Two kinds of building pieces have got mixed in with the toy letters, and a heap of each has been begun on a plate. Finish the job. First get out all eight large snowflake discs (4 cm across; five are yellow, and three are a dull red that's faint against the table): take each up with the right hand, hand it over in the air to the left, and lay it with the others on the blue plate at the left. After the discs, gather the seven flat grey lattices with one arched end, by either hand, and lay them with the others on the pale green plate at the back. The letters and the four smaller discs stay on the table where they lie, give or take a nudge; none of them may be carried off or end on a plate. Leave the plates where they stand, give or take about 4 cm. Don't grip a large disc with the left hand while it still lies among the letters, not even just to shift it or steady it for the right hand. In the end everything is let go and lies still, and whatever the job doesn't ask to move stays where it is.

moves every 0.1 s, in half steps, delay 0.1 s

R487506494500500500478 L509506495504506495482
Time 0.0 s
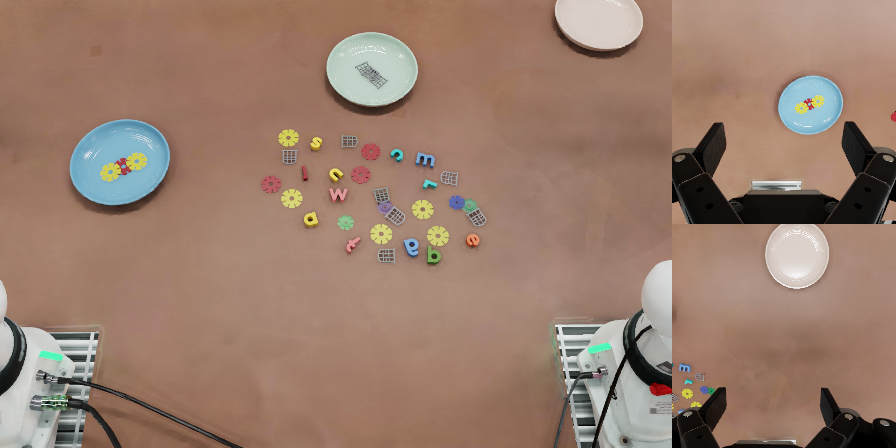C566 R644668448502600493600497495088e636605334 L374669451504600497600496503088e372605333

R476512486500500500478 L517512490507512491482
R453520476500500500478 L533520481512520486482
R438526467 L544526469517526481500
R423528457504500500500 L552528455518528480500
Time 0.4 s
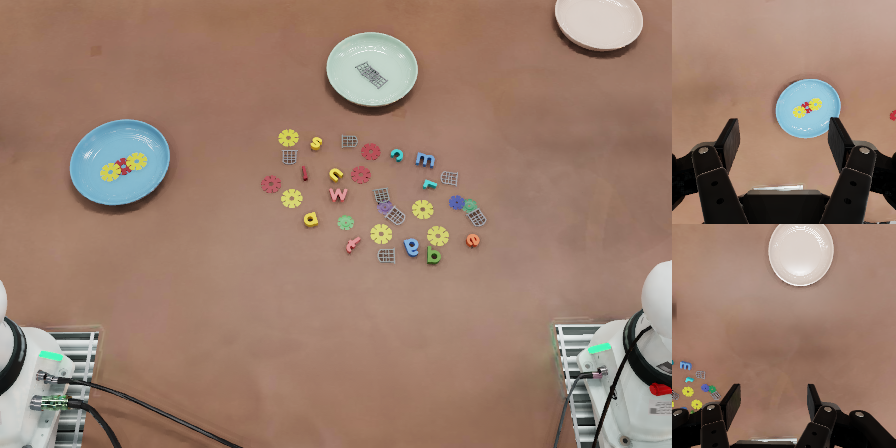C566 R641671447502600492600497496066e635605334 L377672452507600500600493497070e372604332

R419528446 L552528443520528479500
R418526440 L555528440520528479500
R420526436505500501500 L555530440520528479500
R420528436505500501500 L553530441520528479500
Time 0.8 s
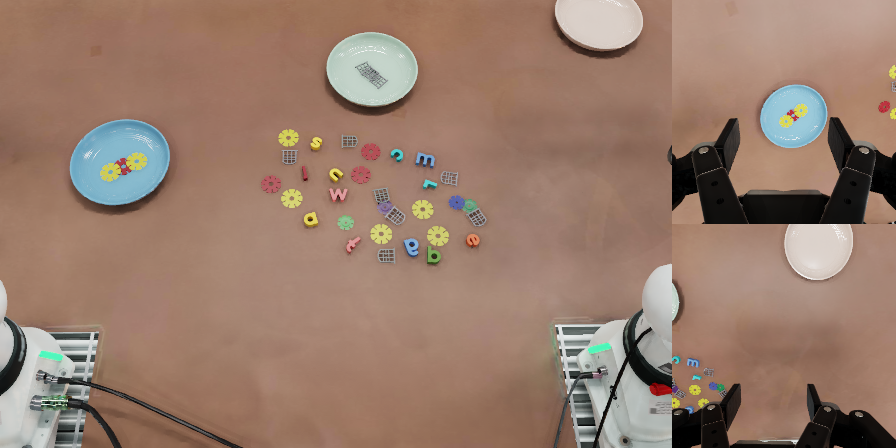C566 R629677443503600492600497498066e633604330 L385677449518598506597483482070e373602324

R421530437506500503500 L555532444522528478500
R419532438506502503500 L556532446522530478500
R418532440506502503500 L557534448523530480500
R418532440505502504500 L557532448523528480500
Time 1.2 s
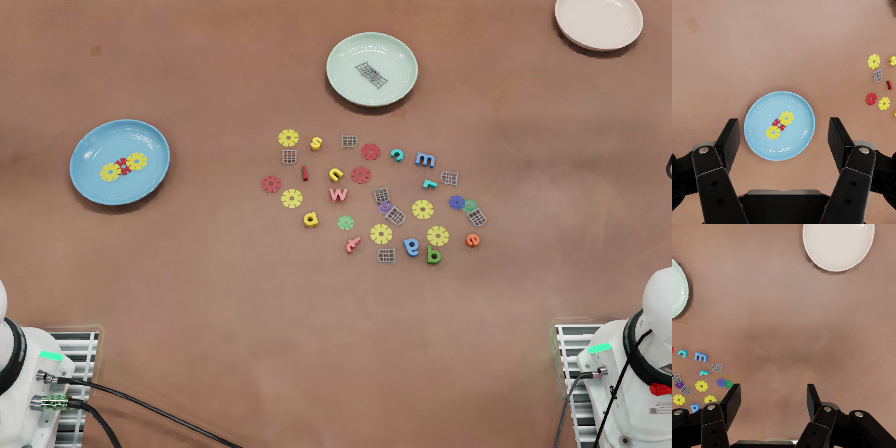C566 R617682436504600493600496500066e632602323 L392683443530595511591475466070e374601316

R418530440505502504500 L557532450523528480500
R419530441505502504500 L556530449522528478500
R420530443506502506500 L554530450522528478500
R420530443506502506500 L553530452522528478500
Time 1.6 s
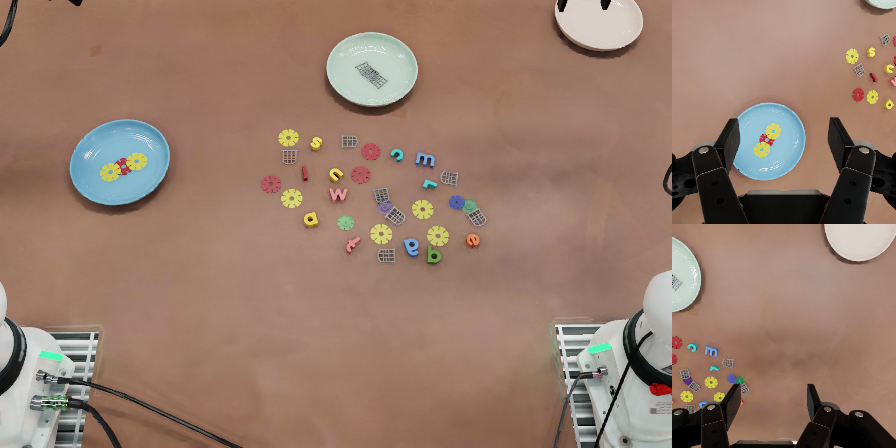C566 R606687430504600493600496501066e631602319 L400689438540591514583471452070e375600312

R421530445506502506500 L552530455523528480500
R422530444505502504500 L552530455523528480500
R422530444505502504500 L553530457523526480500
R421530445505502504500 L552530458522526478500
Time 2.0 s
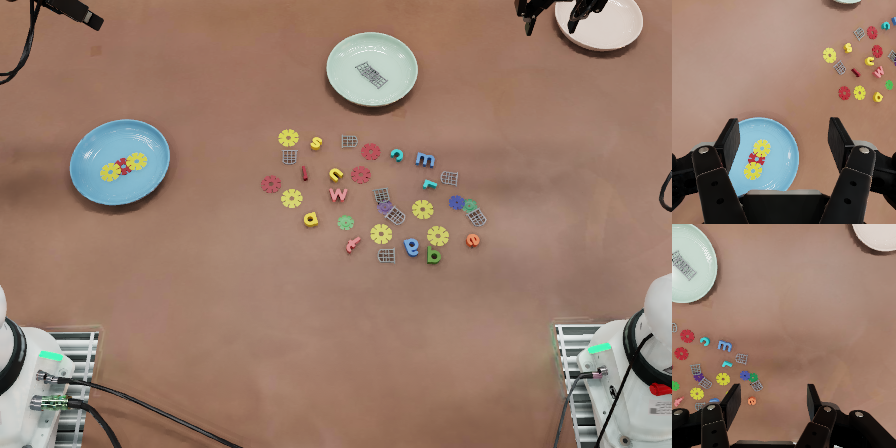C566 R594694423503600494600497502066e629601316 L408696433552584514571467437070e375600310

R421530445505502504500 L552530458522526478500
R422530446505502504500 L550532459522526478500
R423530445505502504500 L549534462522526478500
R424530447505502504500 L550538466522528478500
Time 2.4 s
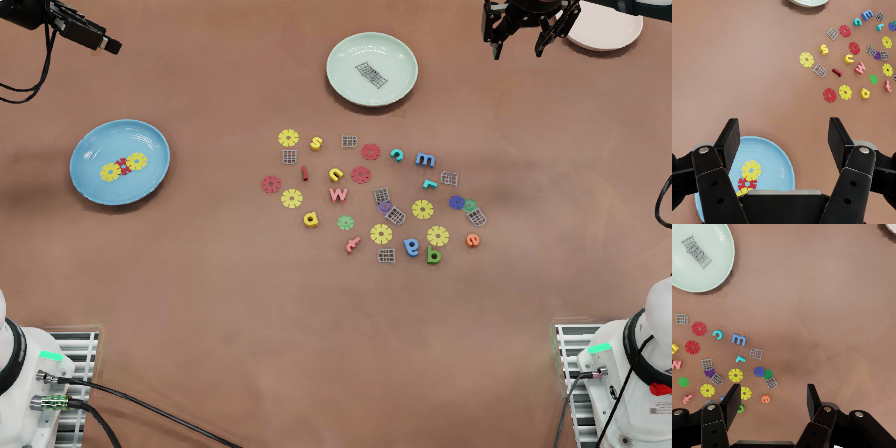C566 R580701416503600495600497504066e628601315 L416703427564576513555467424070e374600310

R424530447505502504500 L550542470522528478500
R424532450505502504500 L551546472520528479500
R422534451505502504500 L552548474519528477500
R421536454503502505500 L552548474519530477500
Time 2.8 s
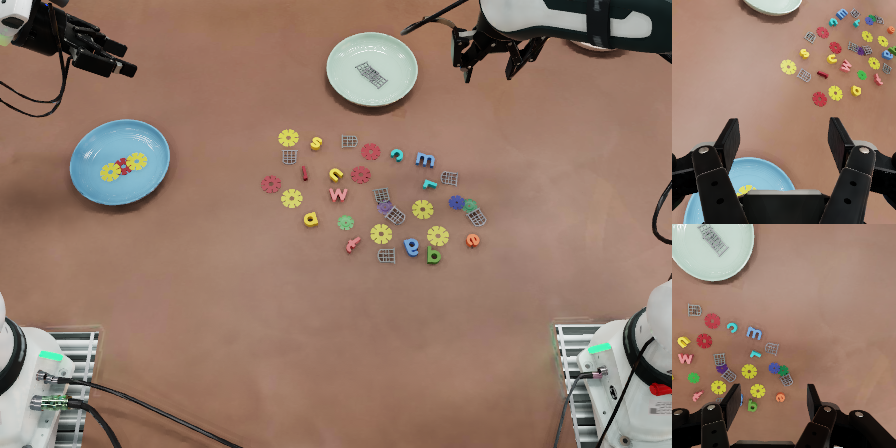C566 R569706409503600496600497505066e626601314 L423710422573568511541471413070e374600313

R420540455503502505500 L550548475518530475500
R419544457 L550548478518528475500
R417548458 L548550479518528475500
R417550461500502504500 L547552481518528475500
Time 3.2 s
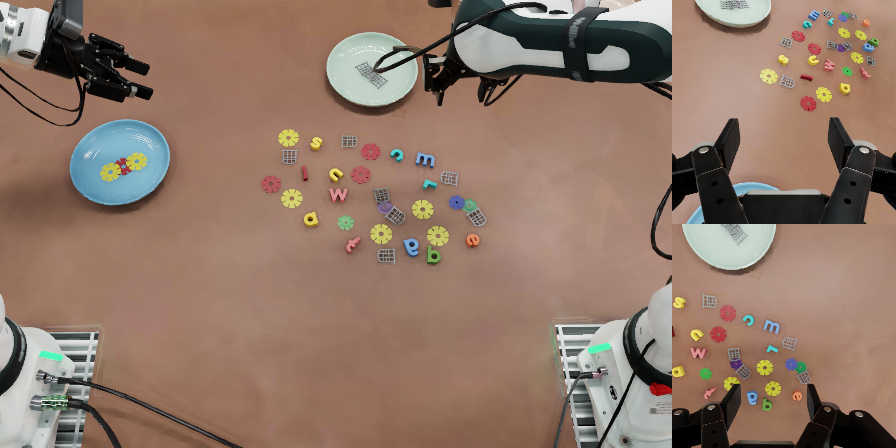C566 R558712402503600499600498506066e624601314 L430718417580559504524475406070e375602321

R418550463 L548552483518528475500
R419552465 L547554489518528475500
R421552465501500502500 L544556492518528475500
R423554469 L542558496518528475500
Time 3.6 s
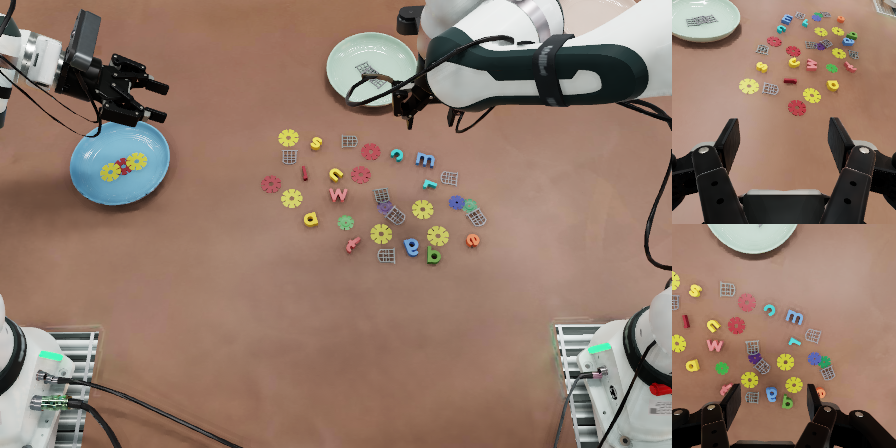C566 R545719395501600498600499506066e621602318 L435726412586551496507482402070e375605332

R428552473 L538558501518526475500
R445538486504500500500 L530542508514518480500
R451534492 L525538511512516481500
R456530496 L521530511513514483500
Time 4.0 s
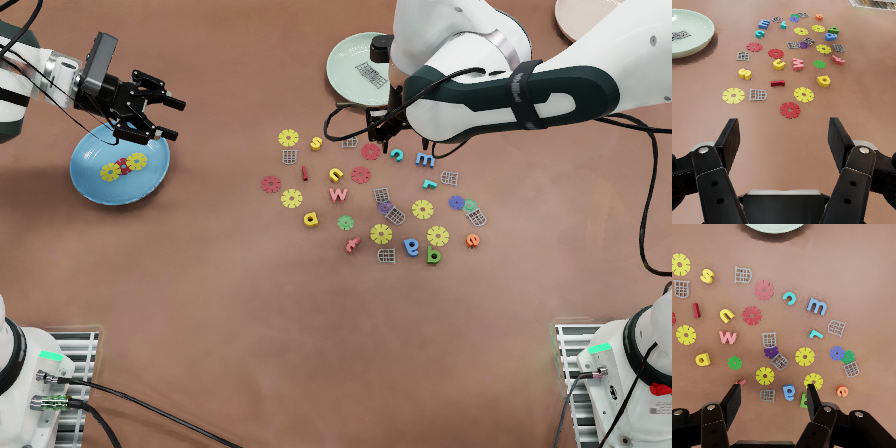C566 R536727389500600498600500507066e618604323 L440735409589544488492489401070e376610344

R459528497 L517526509511514484500
R460526496503500501500 L514522508510512485500
R470518501 L510514508507508489500
R475516505 L507510508506506490500
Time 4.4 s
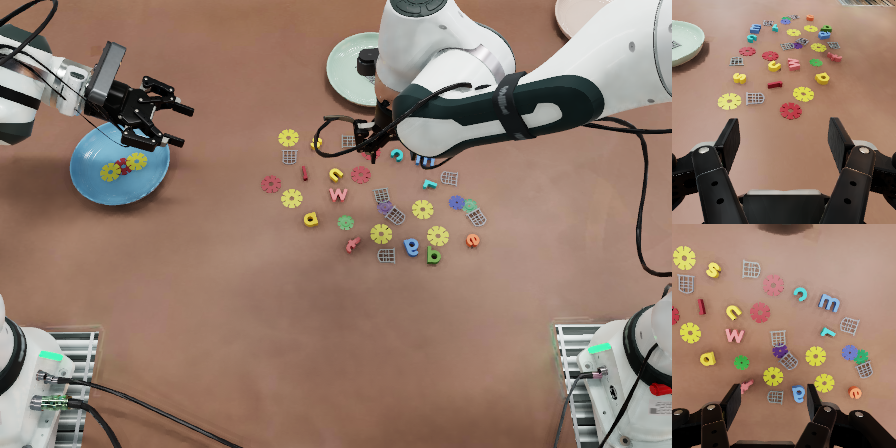C566 R532730387500600498600500507066e616605326 L441740409590540484486493401070e376614351

R479514508 L504508507506506490500
R481514507 L503506505506506490500
R480516505 L502508503506508490500
R480516505 L500510504506508490500
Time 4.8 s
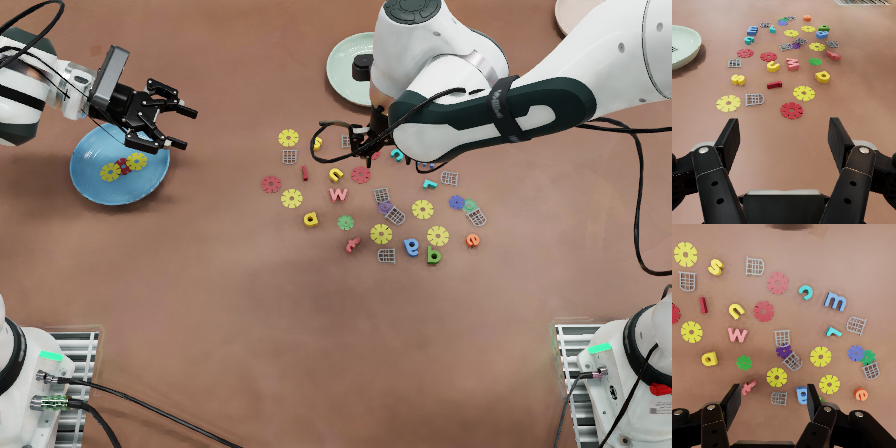C566 R530733386500600498600500508066e615606328 L442743409591537482482496402070e377617355

R480518505504500500500 L500510504507508491500
R482514506 L499508503505508492500
R485508506 L498502501503506494500
R486504508 L497498499501506495500
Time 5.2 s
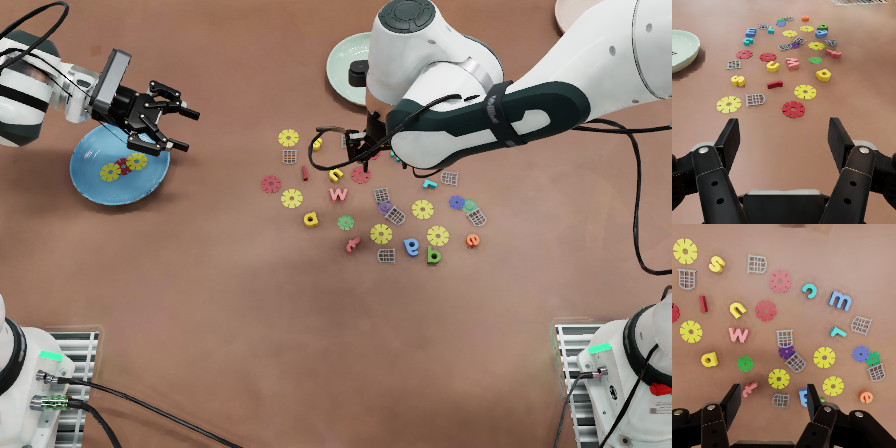C566 R529736385500600498600500508066e614607329 L443745410592536481480499402070e377619358

R489500509 L497496499501504495500
R490498511 L496494500
R489498509 L495494499
R491500508 L497496499
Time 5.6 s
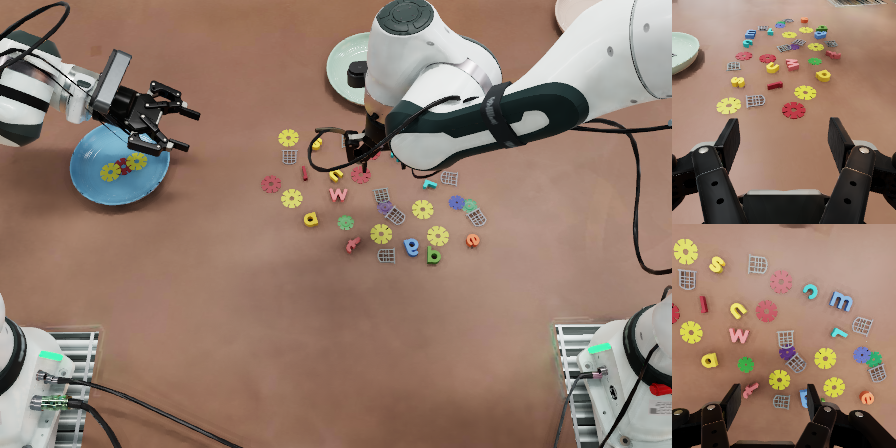C566 R528736386500600499600500508066e613607330 L443745410592535481480499402070e376620358

R493502504
R497502502
hold
hold
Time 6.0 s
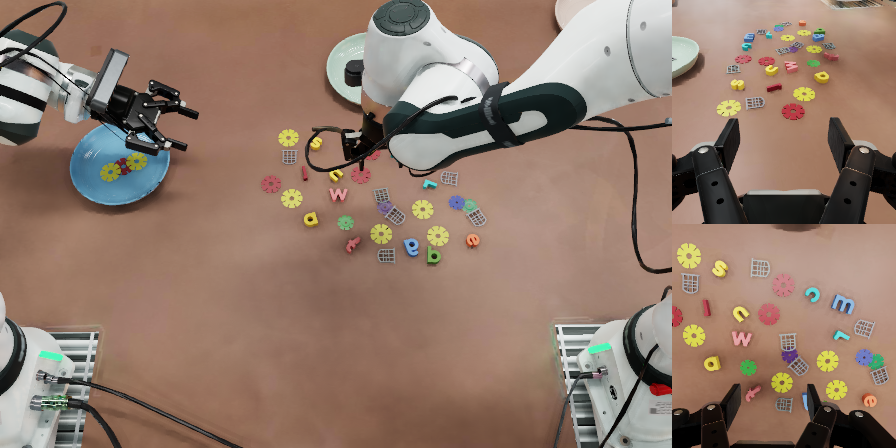C566 R527736387500600500600500508066e613607331 L442744410592533480479500402070e376620359

hold
hold
hold
R489504502500498500489
R478510502500496500489
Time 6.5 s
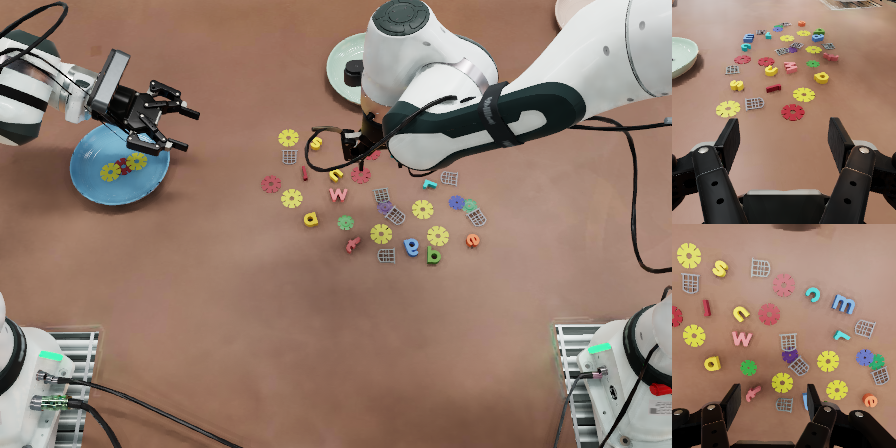C566 R527736387500600500600500508065e613607331 L443744410592533480478500402070e376620359

R456520505500496500490
R439532503498496501500
R424540505498494501500
R416548508496494500500
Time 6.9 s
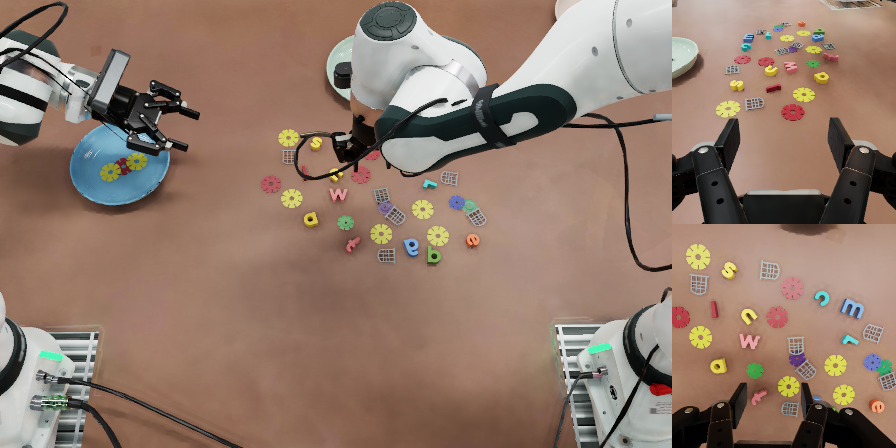C566 R522738387500600501600500510055e610609334 L443744410592533480478500402070e376620359

R416550510497494499500
R416552515497494499500
R419552516
R420550515497494499500
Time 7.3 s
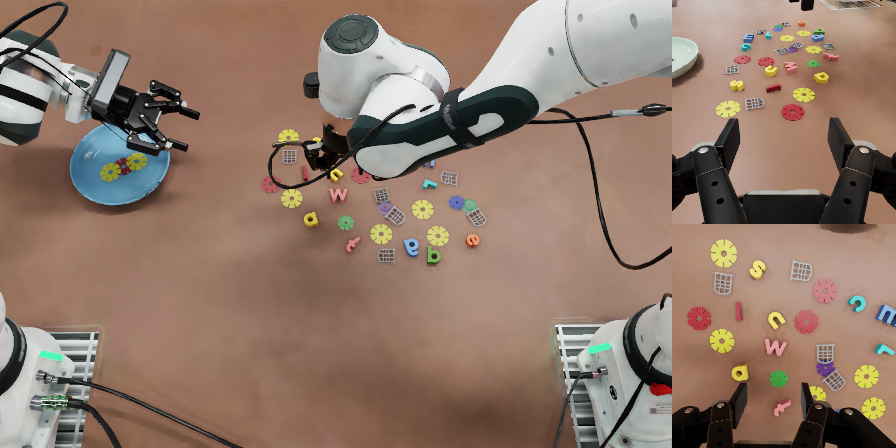C566 R510744388499600501599501513055e603616343 L443744410592533480478500402070e376620359

R425548514498494497500
R427548513498494497500
R433548512498494497500
R440544512500496496500
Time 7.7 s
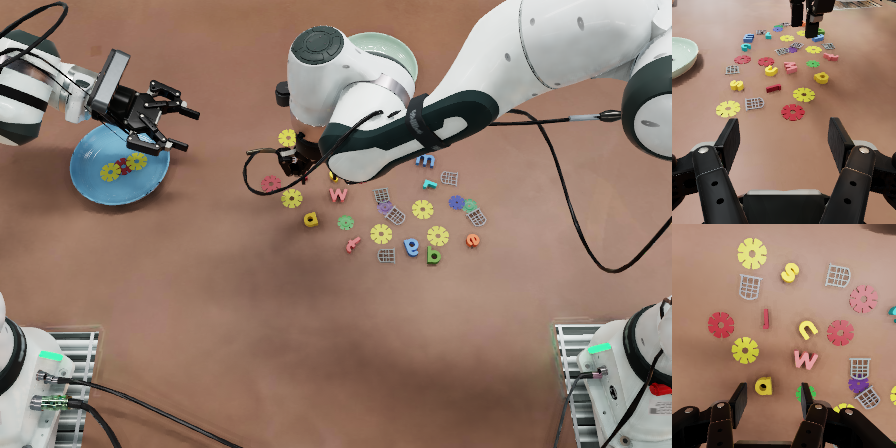C566 R498751389498600500599502516055e595625349 L443744410592533480478500402070e376620359

R451538511500496496500
R462532511500496496500
R472524507
R479518508
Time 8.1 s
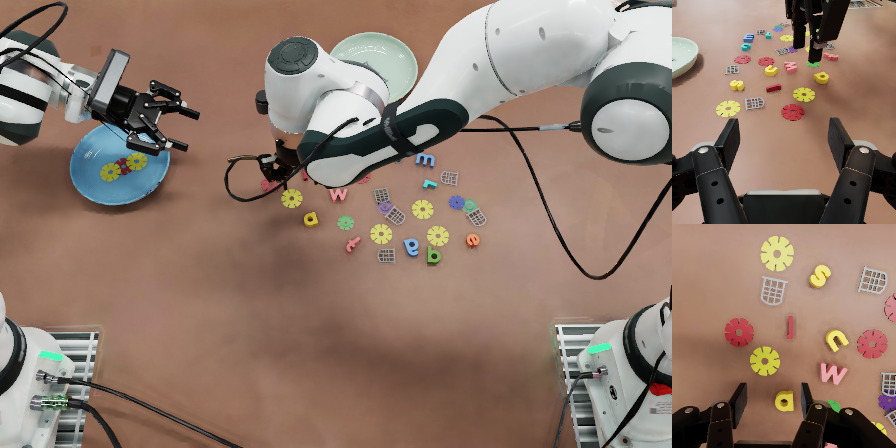C566 R490758390498600500598502518055e589632352 L443744410592533480478500402070e376620359

R485514506
R490510506500498496500
R493510504500498496500
R493512504500496496500
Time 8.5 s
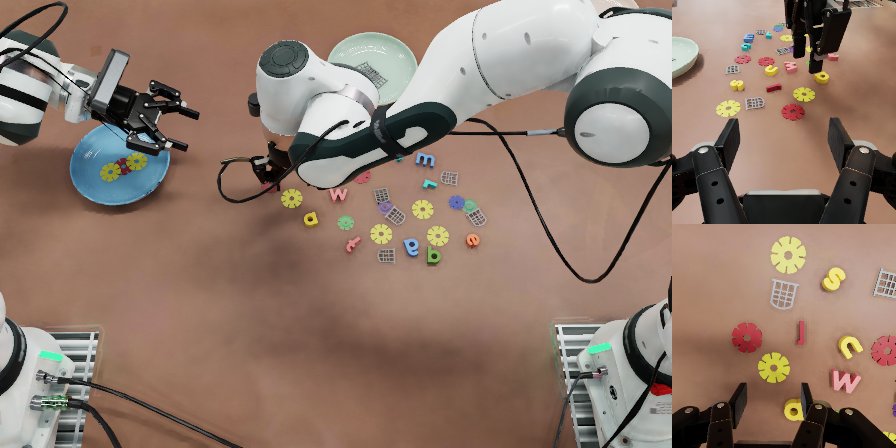C566 R487760391498600500598502518055e586635353 L443744410592533480479500402070e376620359

R492512502500496493500
R496510500500496493500
R498506501500498496500
hold
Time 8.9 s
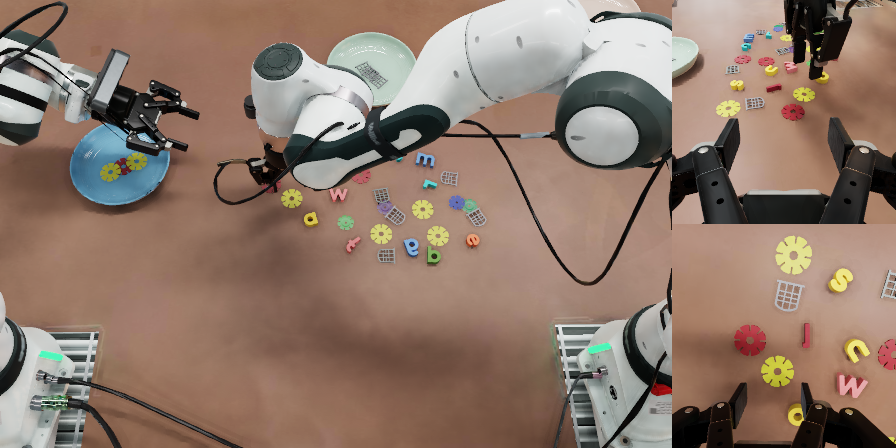C566 R486762391498600500598502519055e585637354 L443744410592533480479500402070e376620359

R505500501
R505498501
R505498501
R504498500
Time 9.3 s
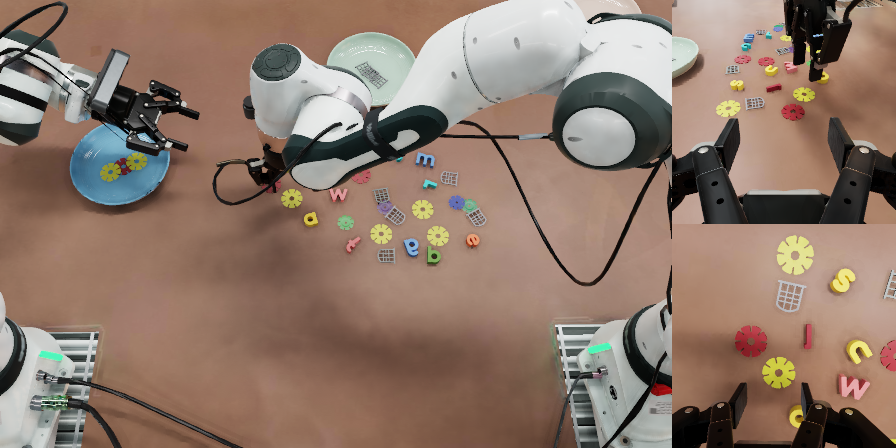C566 R485762391499600500598501519055e585638354 L443744410592533480479500402070e376620359

R504498500
hold
hold
hold
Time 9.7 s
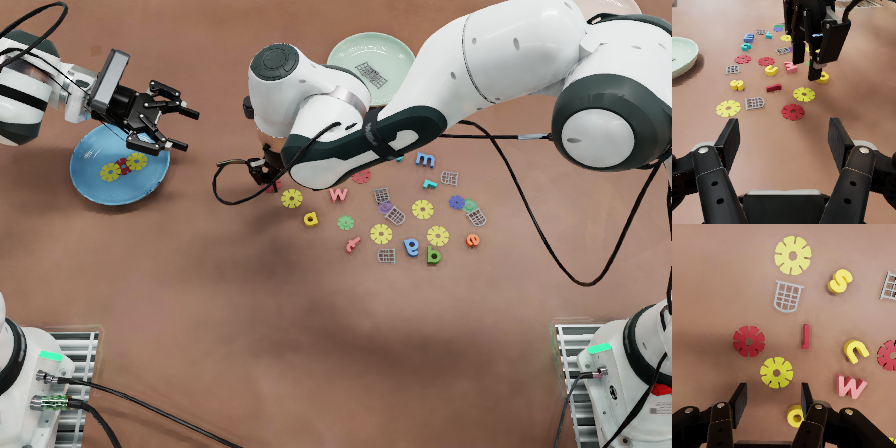C566 R486762391500600500598500519055e584638354 L443744410592533480479500402070e376620359

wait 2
R502520499
R502538499
R501550497
R498546497
R493544500
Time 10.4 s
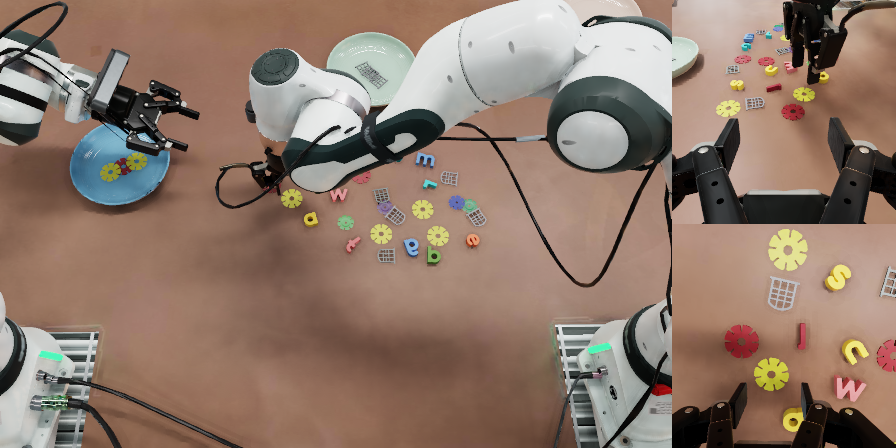C566 R487766391502600499598499519055e584639354 L443744410592533480479500402070e376620359

R490536503
R490532506
R488528507
R488526507
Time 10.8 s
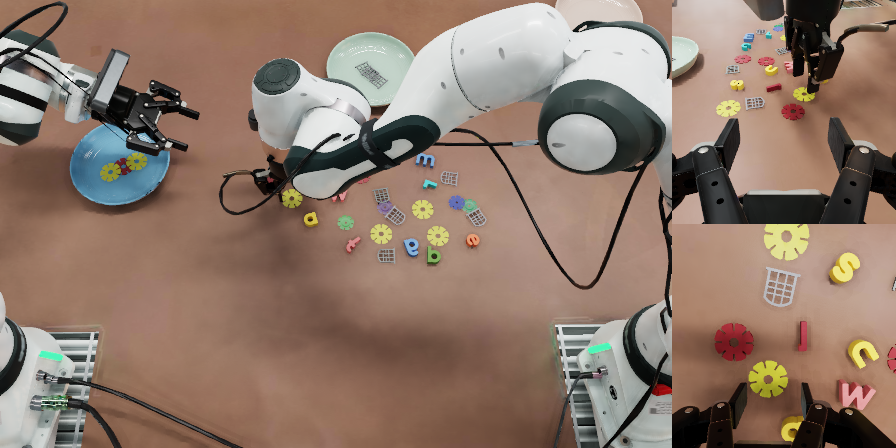C566 R488770390502600499598498519055e582642355 L443744410592533480479500402070e376620359

R487526505
R489524504
R489518504
R490512506
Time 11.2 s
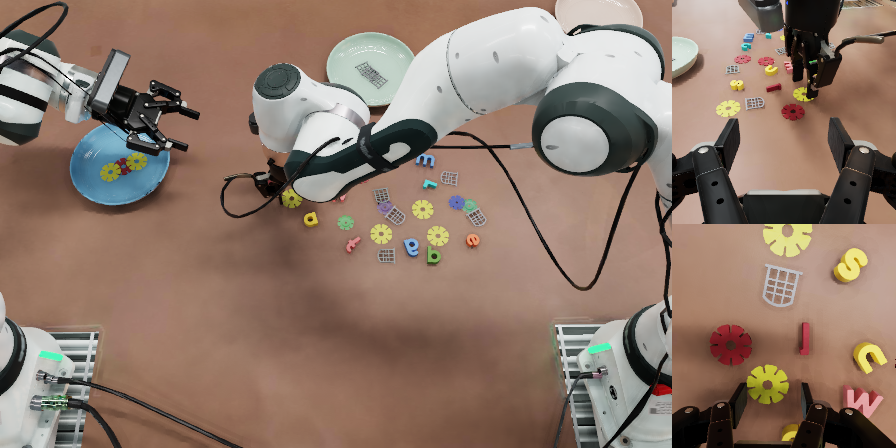C566 R488774390502600498598499519055e581644355 L443744410592533480478500402070e376620359

R490508506
R490506506
R491508505
R495510503
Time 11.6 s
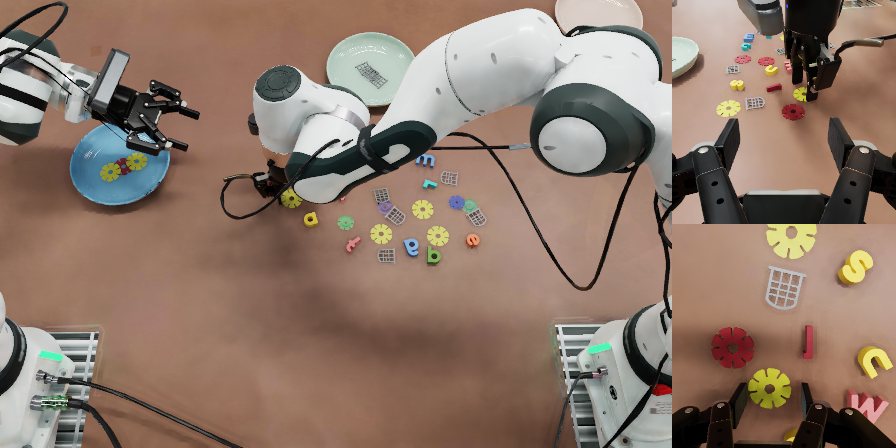C566 R487774391501600499598500520055e581644355 L443744410592533480478500402070e376620359

R498508501
R498506501
hold
hold
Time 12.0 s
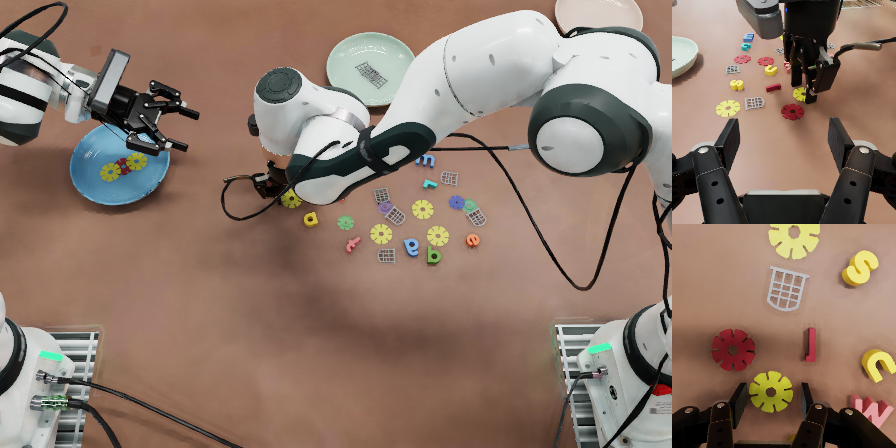C566 R486775391500600500598500520055e581645356 L443744410592533480478500402070e376620359

hold
R500504500
R500508500
R499508498
R499508498
R499508498
R500508500
R500508500
R499508498
R499508498
R500508500
R500508500500500500460
R500508500500500500460
R499508498500500500460
R500500500
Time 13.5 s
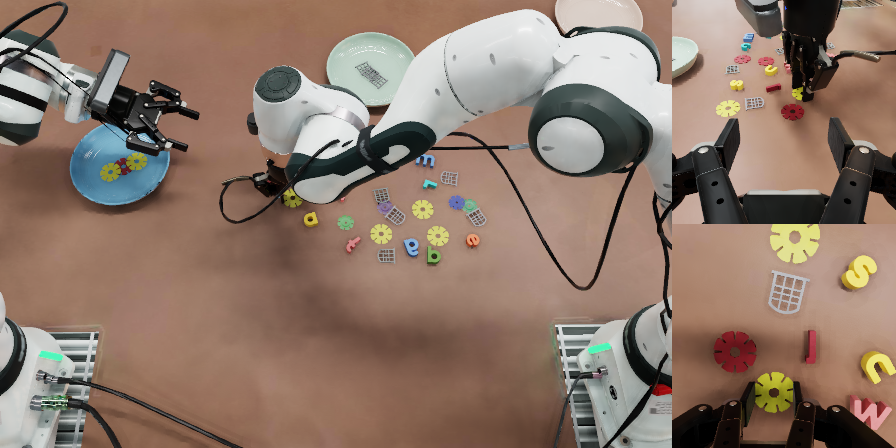C566 R486775391500600500598500520039e581645355 L443744410592533480478500402070e376620359

hold
hold
R500500500500500500514
R500502500500500500507
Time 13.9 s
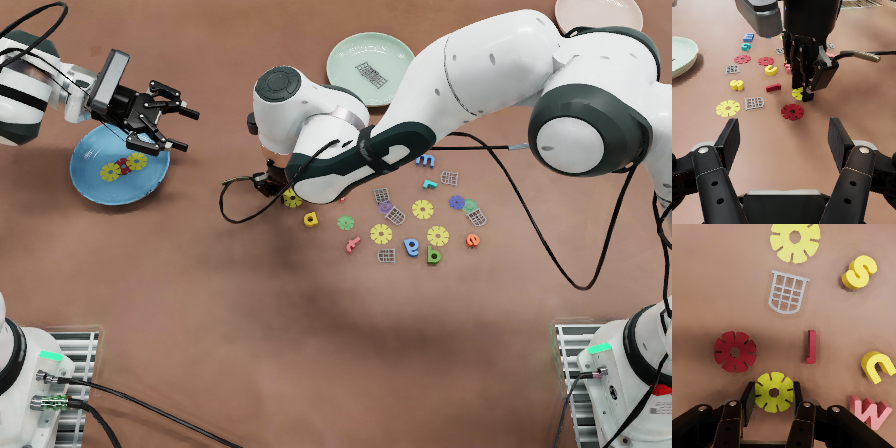C566 R486775392500600500598500520039e581645356 L443744410592533480478500402070e376620359

R500504500500500500507
hold
hold
R502502499500500500460
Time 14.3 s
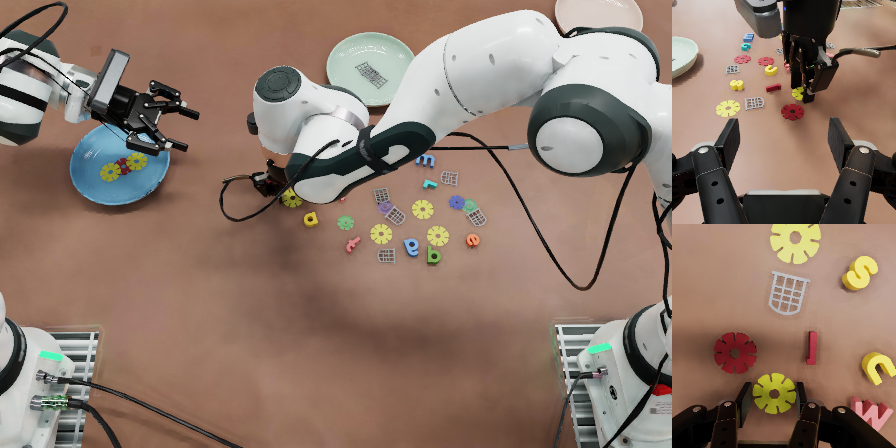C566 R486775392500600500598500520046e581645356 L443744410592533480478500402070e376620359

R502502499500500500460
R502502499500500500460
R504498495500500500461
R504498495500500500461
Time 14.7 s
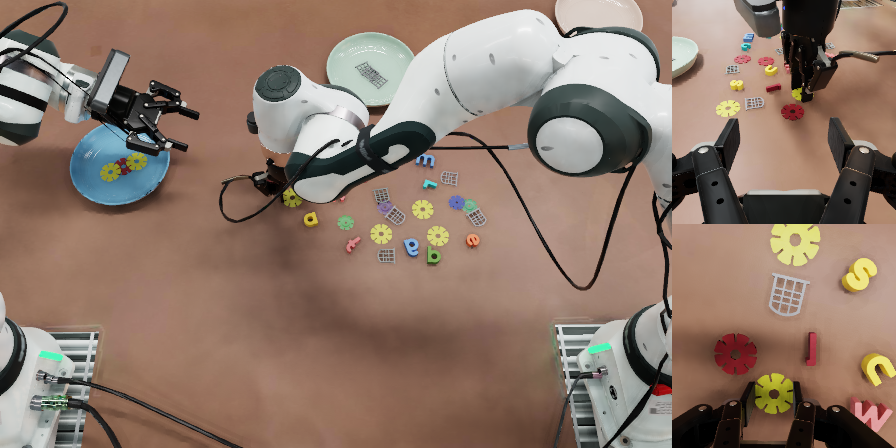C566 R486775392500600500598500520039e581645356 L443744410592533480478500402070e376620359

R504498495500500500461
R504498495
R504498495
R504498495
R504498495
R504482495 L511498498
R504466495 L521498497
R503440498499502503490 L538494494
R503416501500506504490 L550490491
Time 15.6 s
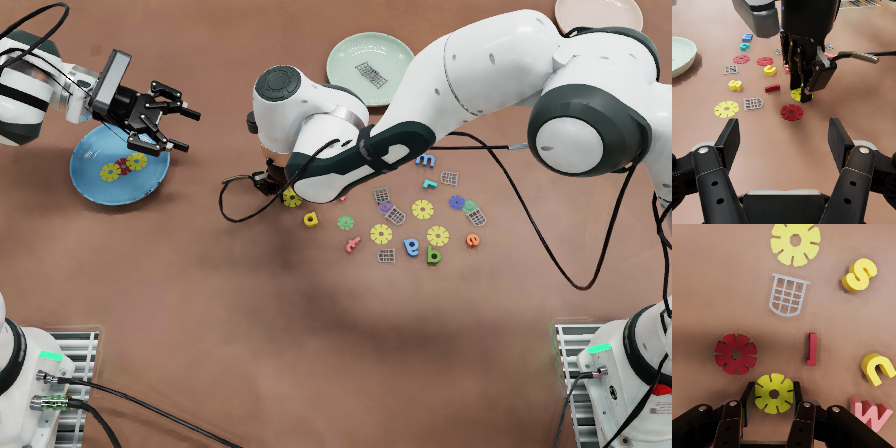C566 R486775392500600500598500520039e581645356 L443744410592534479478500402070e376620359

R502394503499512510490 L561486489
R503384505496518514490 L563482488
R505384504494524517490 L561478489
R509388504494528517490 L558474491
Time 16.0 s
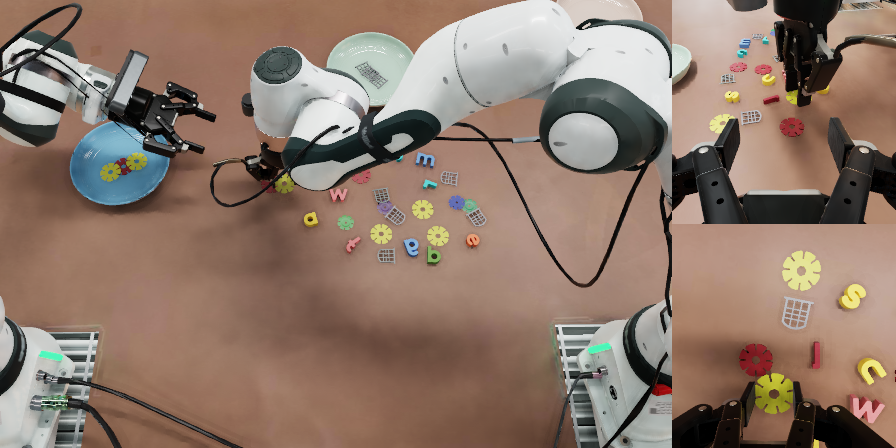C566 R482766395495600503598504518039e583641355 L451743408592534479477500403070e379620358

R506396503493530520490 L555470491
R502400503493530520490 L555468491
R495404503493530520490 L553466492
R490406503493530520490 L552466490
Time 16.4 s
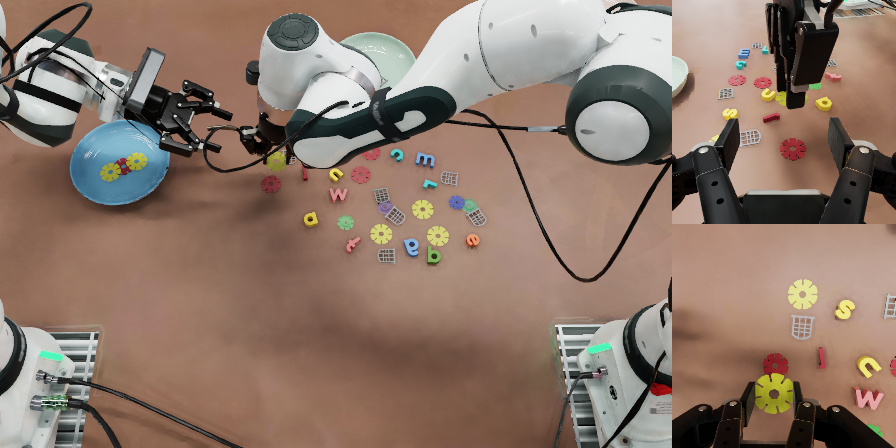C566 R479752400485599504599515506039e587635354 L459740406592534478477500403070e381618355

R487410501493528520490 L549464492
R486418499494526517490 L544466492
R491432493493522516490 L536470495
R492440491494518513490 L530474496
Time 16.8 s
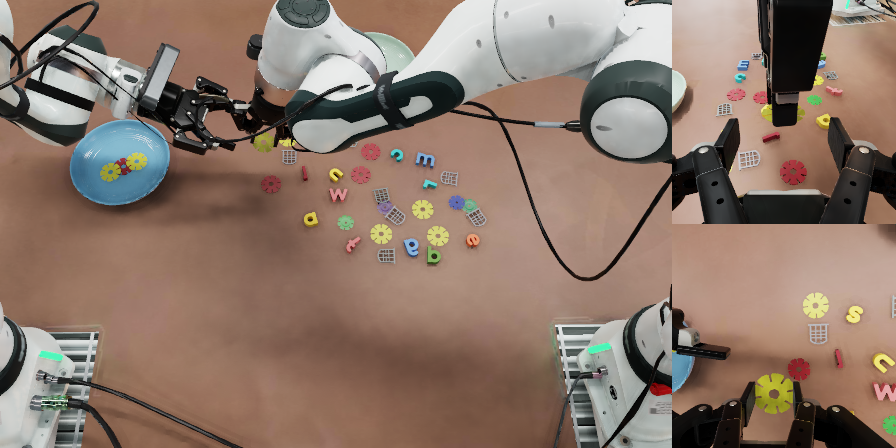C566 R474741404475597506596526492039e590631352 L467735405592534478477500403070e383615352

R496448489493516511490 L524478497
R497452488493516509490 L521480499
R500456488493514509490 L519482500
R500458488492512507490 L517484501
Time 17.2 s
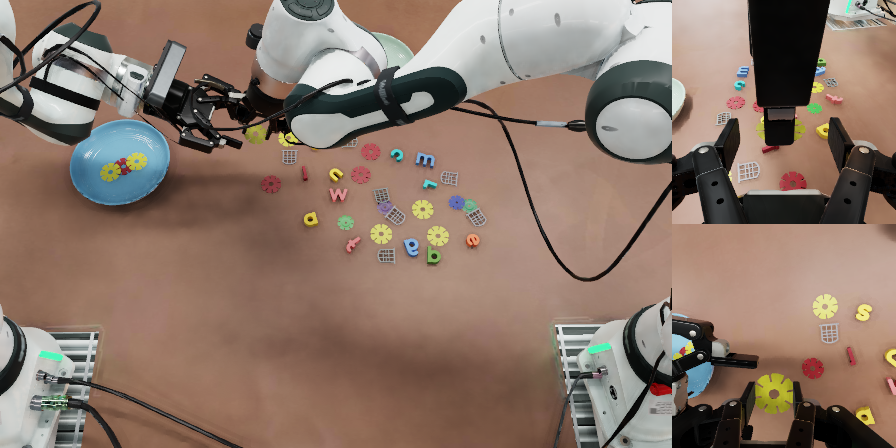C566 R471736405470595508594530486039e590630352 L470733404591534479477500403070e384614349

R499460487492510507490 L516484500
R499460487494510506490 L516484500
R497460488494510506490 L516484500
R499462487494508506490 L514486501
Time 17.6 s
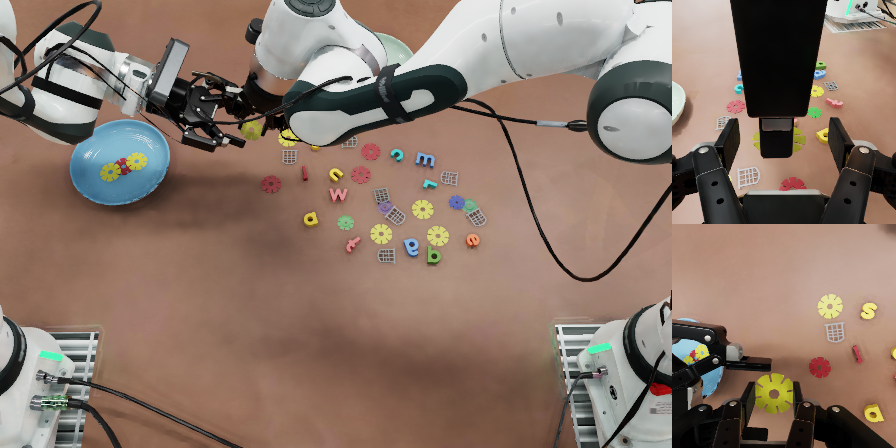C566 R470734406468595508593533484039e591630351 L471731403591534479477500403070e384613349

R502466485495506503490 L513488502
R506470483495506503490 L508492502
R508472482494506501490 L506494503
R509474483494504501490 L505496501
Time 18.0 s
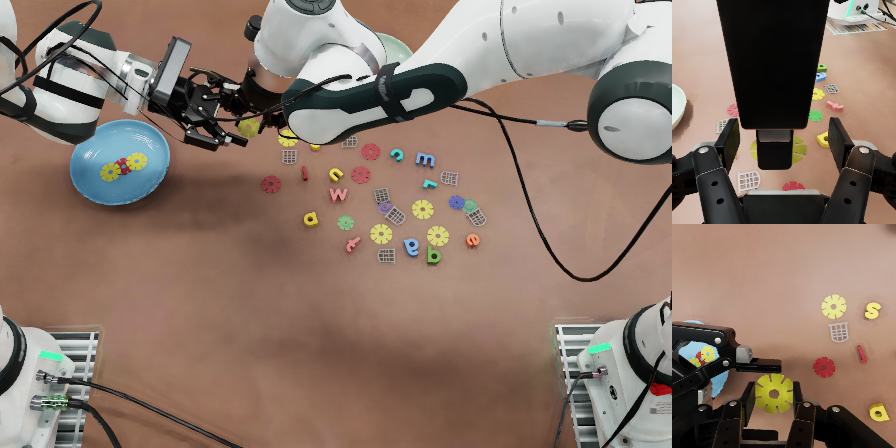C566 R469733406467594509592534482039e591630351 L473730403592534479478500403070e385613348

R510474482494504501490 L503496501
R511476484
R515484486
R516496488 L498498504
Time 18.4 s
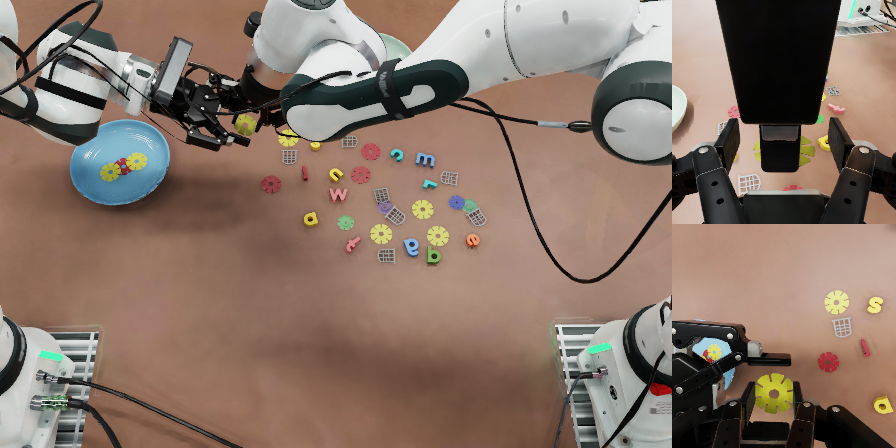C566 R468730406465593508591536480039e591629351 L474730403592534480478500402070e385613347

R515502494
R508506498
R504506502
R499504503
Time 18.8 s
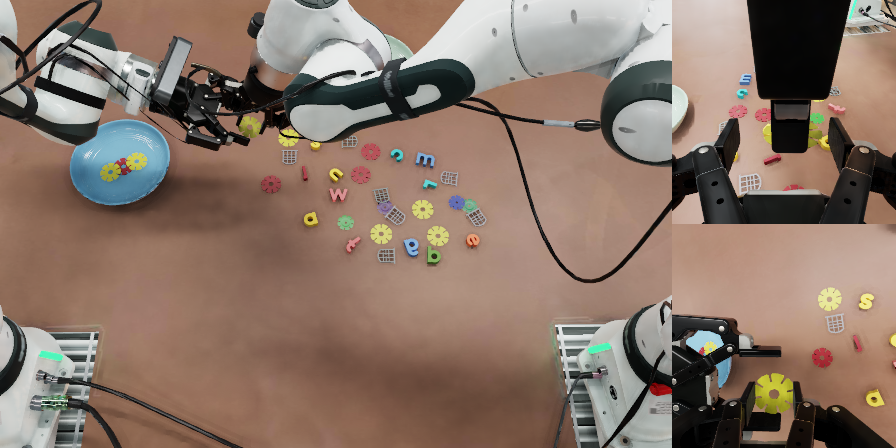C566 R470729404467594507592534480039e592627349 L473730403592534480479500402070e385613347

R497502502
R494500501
R494500501
R494500501
R495500503
R495500503
R495500503
R495500503
R495500503
R495502503
R497502502
R497502502
R497504502
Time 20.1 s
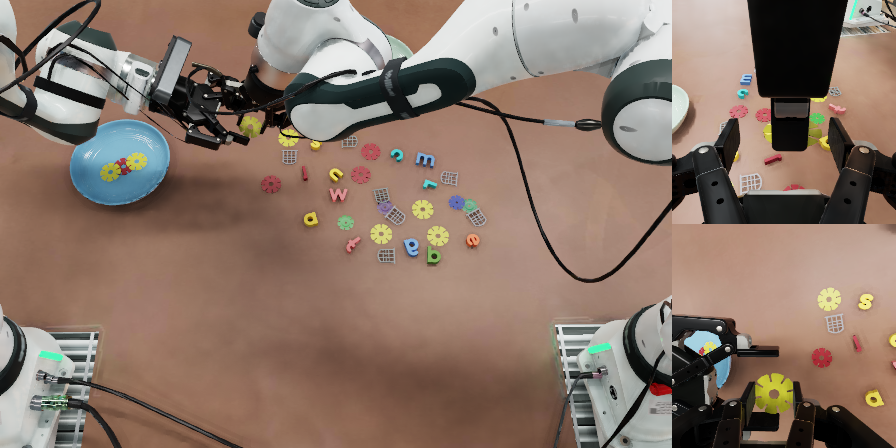C566 R470729404467594507592534480039e593627349 L473729404592534480479500402070e384613347

R497504502 L500500500501502502460
R498504501 L500500500501502502460
R498504501 L500500500501502502460
L500500500501502502460
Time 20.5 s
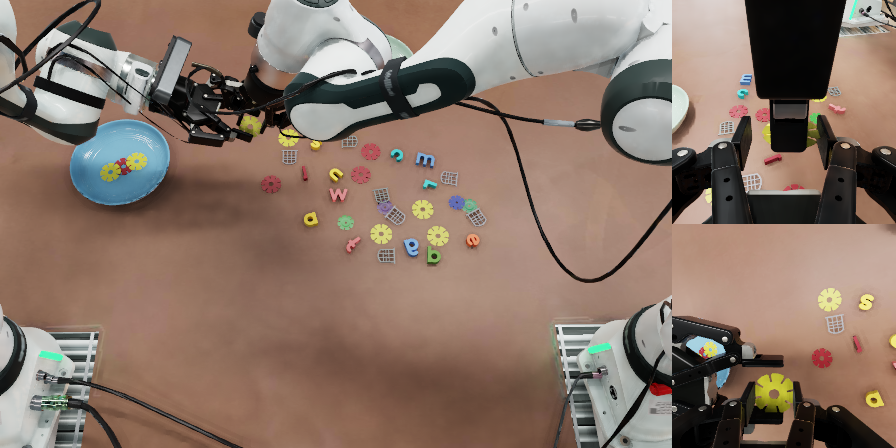C566 R470729404467594507592534480039e592627350 L473729404592534480479500402053e384613347

R493500492 L501500502501500502460
R493500492 L501500502500500500460
R493500492 L501500502500500500460
R493500492
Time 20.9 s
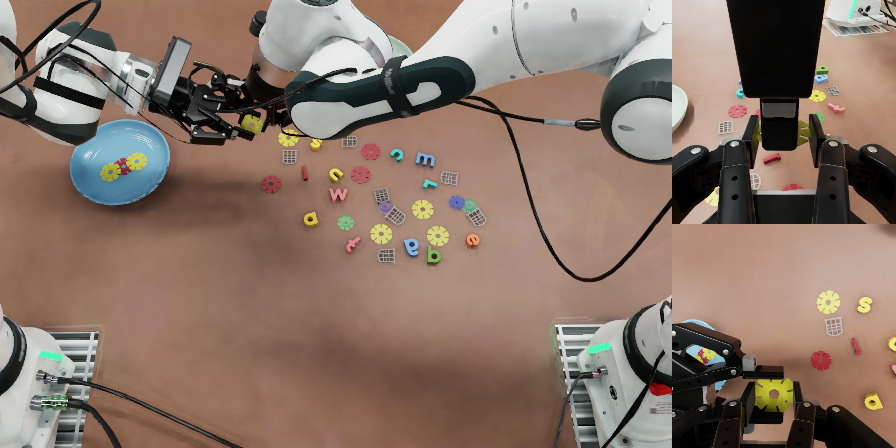C566 R471729405467594507592534480039e593627350 L473730403592534480479500402041e384613347

R493500492
R493500492
R493500492
R493500492500500500514
R493500492500500500514
R493500492500500500514
R494500494500500500508
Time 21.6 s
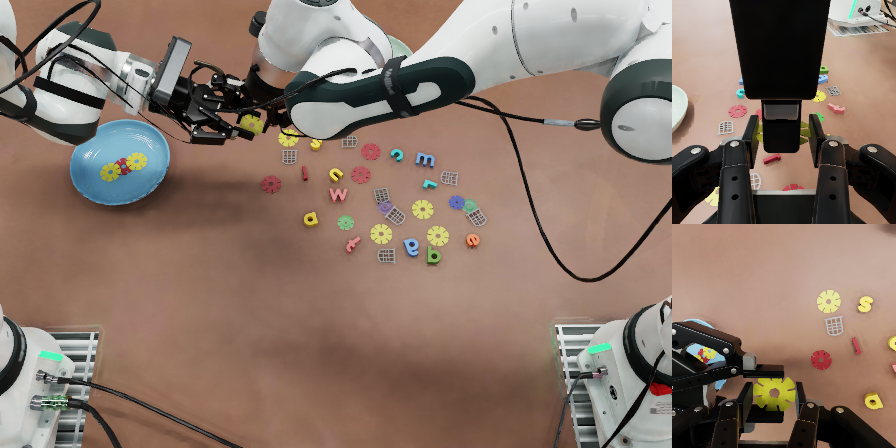C566 R470729404467594507592534480049e592627350 L473729404592534480479500402041e384613347

R504500507
R507500512
R509500511
R509500511
R508500509
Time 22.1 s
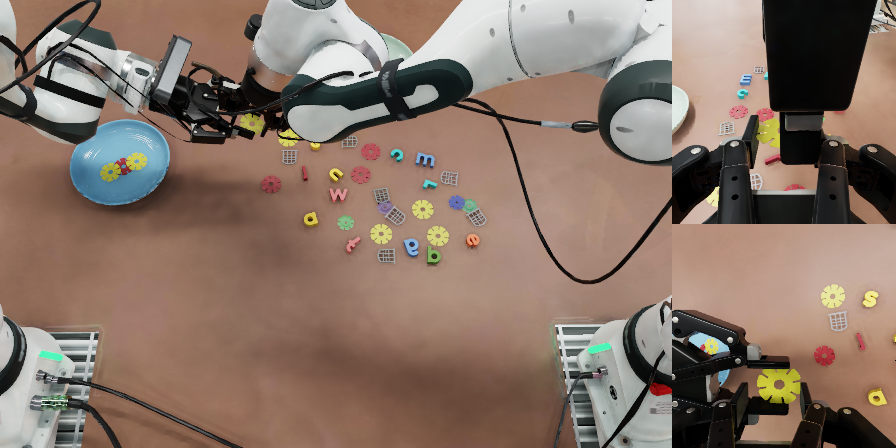C566 R469729403466594506592534481053e592627350 L473729404592534480478500402041e384613347

R507500508
R505500504
R512498500 L487512501
R519496496 L473524505499500503490
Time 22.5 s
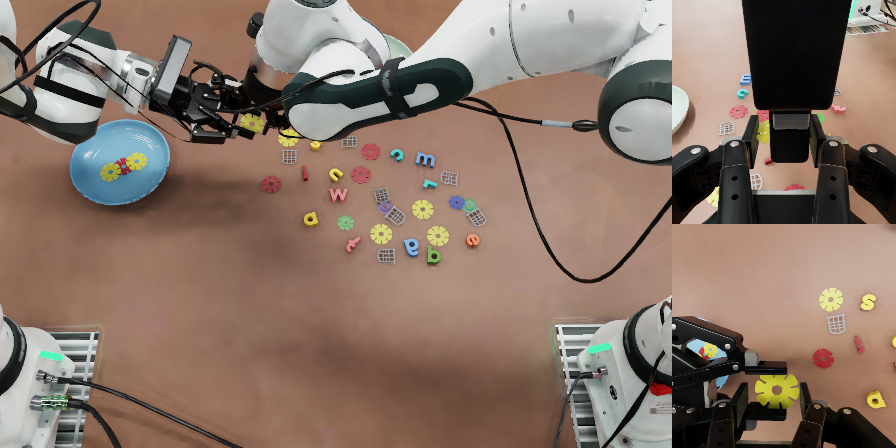C566 R469730404467594507592534480053e592628350 L473729404592534480478500402041e384613347

R529502490500498496500 L447538508500500504490
R540508485500496493500 L425552507500502507490
R545522482498494489500 L408558506501502509490
R545530482499492487500 L403558504503502510490
